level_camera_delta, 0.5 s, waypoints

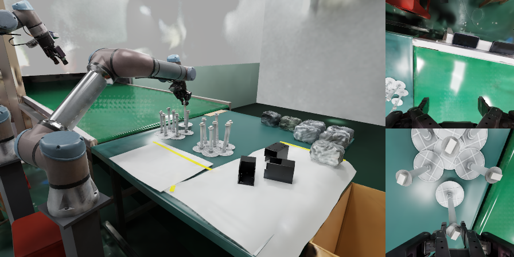R -52 326 1488, 21 93 31, -83 0 56, 28. L -731 66 1318, 25 88 39, -83 -1 56, 88. Camera 489, 0 32 95, 100 0 0

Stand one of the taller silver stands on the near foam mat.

R576489433499500500472
